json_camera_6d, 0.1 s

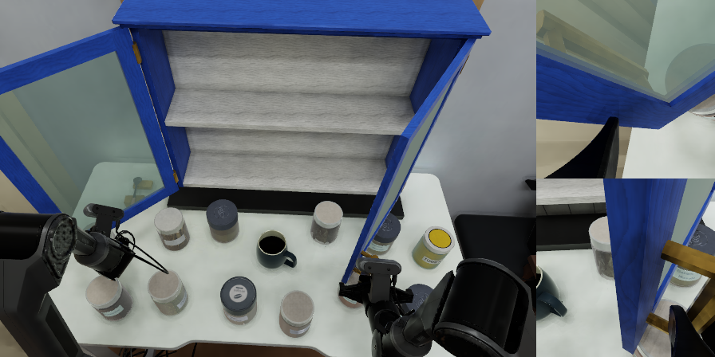R 221 204 801, 8 -34 94, 100 8 -6, 15. L -426 148 868, -60 -3 80, 77 25 58, 99. Camera 965, 0 -62 -79
{"right": {"position": [0.221, 0.204, 0.801], "rotation": [0.055, -0.936, -0.348, 0.995, 0.080, -0.058], "gripper": 0.015}, "left": {"position": [-0.426, 0.148, 0.868], "rotation": [0.220, -0.967, 0.125, 0.771, 0.251, 0.584], "gripper": 0.099}}

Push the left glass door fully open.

{"right": {"position": [0.229, 0.206, 0.803], "rotation": [0.073, -0.937, -0.341, 0.991, 0.106, -0.079], "gripper": 0.007}, "left": {"position": [-0.419, 0.125, 0.884], "rotation": [0.300, -0.946, 0.119, 0.783, 0.316, 0.536], "gripper": 0.100}}
